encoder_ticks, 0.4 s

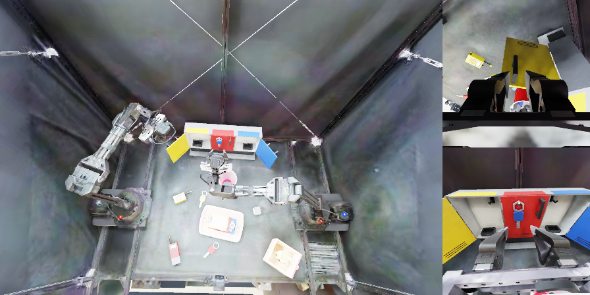R joints -6 38 -14 -80 83 113, 263 21 193, 98 -6 -20, -5 -100 2, 52. L joints 71 -4 4 -20 92 98, 286 294 271, -17 -30 -94, 88 -48 0, 21. Camera -177 9 1139, 44 0 -90, 2 -100 1
1983,2484,1894,1133,2989,3336,52,2851,2007,2092,1820,3099,3164,21

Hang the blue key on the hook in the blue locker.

1976,2481,1891,1116,2989,3339,52,2851,2007,2093,1820,3099,3164,21
